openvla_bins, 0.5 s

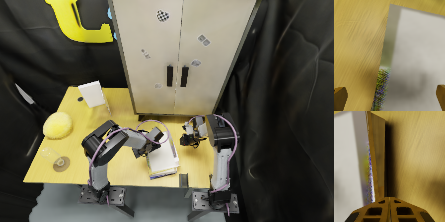R 92 193 1094, -53 35 77, 84 13 52, 0. L -116 212 1031, -9 26 96, 89 -42 19, 94. Camera 1123, 2 -57 -82

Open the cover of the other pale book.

116 143 144 129 129 130 0 131 138 149 128 127 124 255
